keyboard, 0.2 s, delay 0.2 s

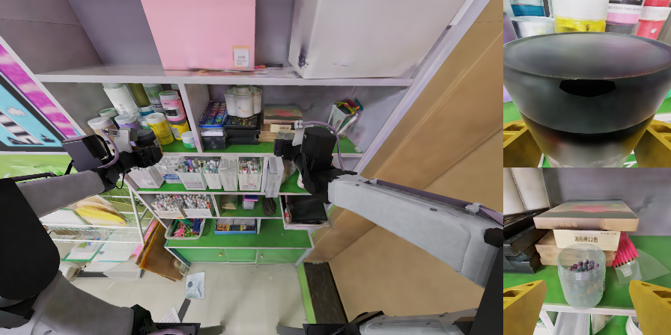R 147 275 447, -6 15 99, 100 0 6, 79. L -388 317 448, 17 22 96, 98 -8 -15, 71. Camera 610, 1 67 74, 100 -1 0

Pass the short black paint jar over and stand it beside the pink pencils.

R> a4 r3 s13 i1 q4 j1 z9 L> d15 r1 s12 e4 x13
